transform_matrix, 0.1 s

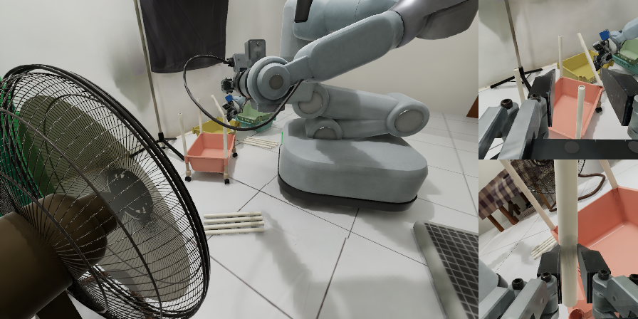R 367 -131 236, -1 99 -13, 87 -6 -50, 15. L 240 338 529, 49 -85 -19, -86 -50 1, 40. Camera 76 1033 657, 16 -85 -50, -98 -19 0
right matrix: 0.500 0.866 -0.007 0.367 0.118 -0.060 0.991 -0.131 0.858 -0.496 -0.133 0.236; gripper: 0.015
left matrix: 0.102 -0.863 0.494 0.240 -0.162 -0.505 -0.848 0.338 0.982 0.007 -0.191 0.529; gripper: 0.040

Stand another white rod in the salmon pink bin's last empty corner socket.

right matrix: 0.503 0.864 -0.003 0.368 0.121 -0.067 0.990 -0.134 0.856 -0.499 -0.139 0.234; gripper: 0.000
